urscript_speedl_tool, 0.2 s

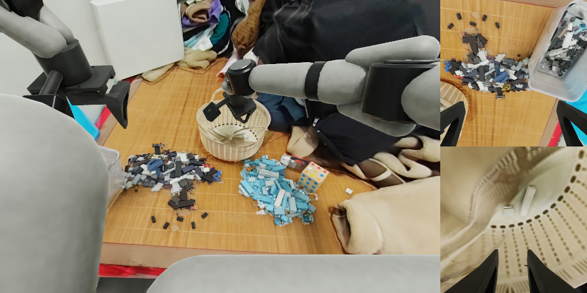R 70 441 560, 21 95 24, -38 -15 91, 27. L -220 246 301, 0 100 3, -100 0 -5, 89. Base. Camera 549, 0 72 70, 100 1 0

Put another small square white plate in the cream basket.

speedl(in_tool([-0.019, -0.025, -0.224, 0.12, 0.16, 0.01]), a=5) # right
rq_move(177) # right
speedl(in_tool([0.000, 0.000, 0.000, 0.00, 0.00, 0.00]), a=5) # left
rq_move(3) # left
set_base([0.000, 0.000, 0.00])
